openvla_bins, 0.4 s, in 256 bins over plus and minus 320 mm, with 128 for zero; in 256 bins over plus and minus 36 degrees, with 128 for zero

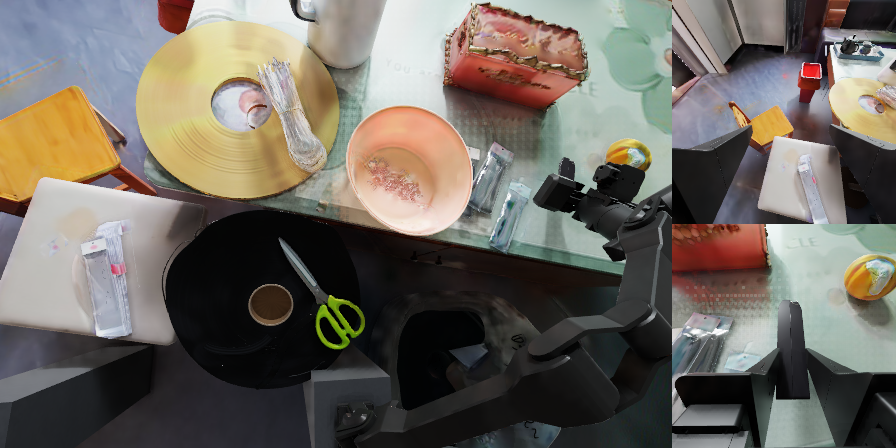R 474 -64 646, 10 -44 89, 95 32 5, 25. L -548 -57 256, -13 -63 76, 99 0 17, 86. Camera 602, 14 -20 -97

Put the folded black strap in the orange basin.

103 121 103 116 124 131 44 128 128 128 128 128 128 255
